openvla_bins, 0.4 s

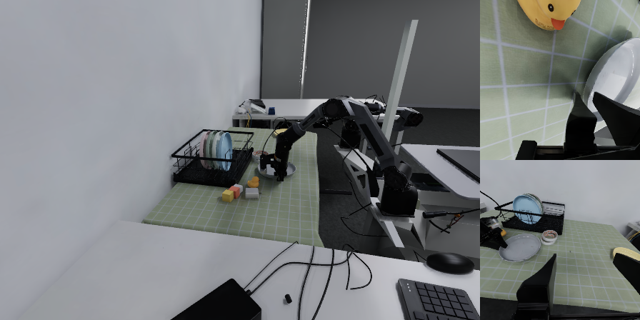R 386 -198 1443, -91 27 30, 14 -48 87, 100. L 176 73 1254, 4 64 76, 5 -77 64, 28. Camera 576, 0 -92 -39

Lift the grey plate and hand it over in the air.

128 128 128 128 128 128 255 128 128 129 127 129 127 0
